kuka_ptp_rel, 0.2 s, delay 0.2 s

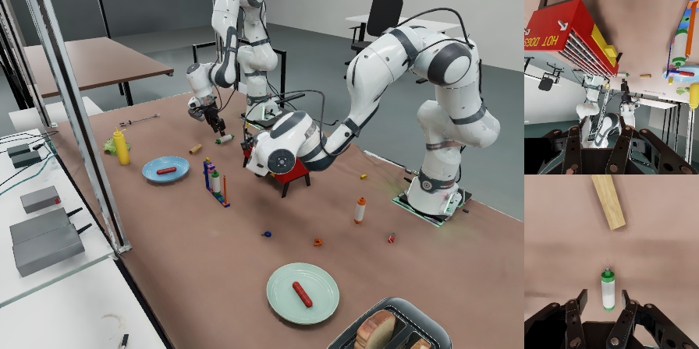R joints 8 2 7 -152 11 140 5, 332 -412 63, -28 6 -96, 1 -100 -7, 59. L joints -4 29 -17 -102 -68 98 -65, 482 85 285, -45 -85 -26, 89 -39 -24, 49. Camera 1126 908 806, -53 -65 -55, -78 63 0

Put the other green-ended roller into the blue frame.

R: PTP_REL {A1 -0.06, A2 0.85, A3 0.04, A4 -0.10, A5 0.92, A6 0.88, A7 -0.67}
R: GRIP(58.2)
L: GRIP(48.2)
